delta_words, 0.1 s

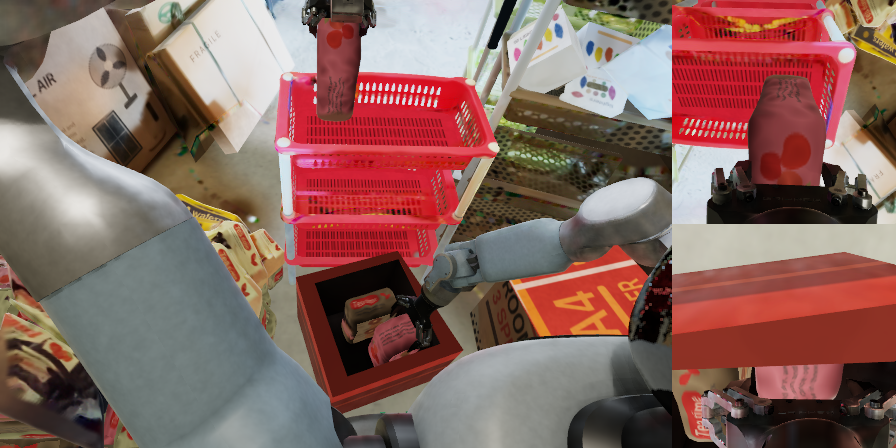R 230 1025 381, -32 93 -20, 34 -9 -94, 103. L 25 374 666, 1 82 57, -100 1 -1, 71. Camera 1227, 5 81 58, 100 -6 0

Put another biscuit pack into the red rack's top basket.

R right 2 down 9 away 2 tipaway 0 close 23 L left 2 down 11 away 32 tipaway 0 close 41
